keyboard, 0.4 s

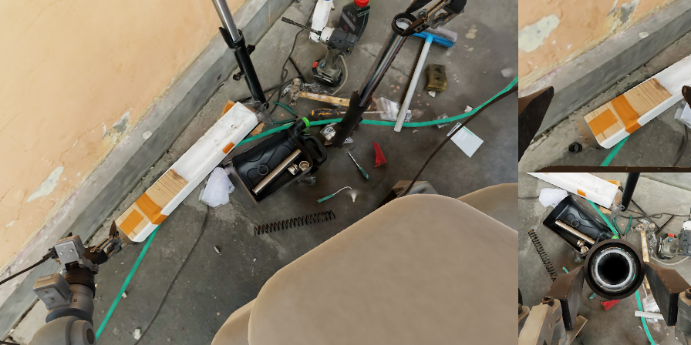R 289 563 480, -41 91 10, 24 0 97, 51. L -393 825 118, -20 60 78, 96 -2 27, 101. Camera 1205, 0 96 29, 100 0 0

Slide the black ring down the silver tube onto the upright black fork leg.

R> f8 x16
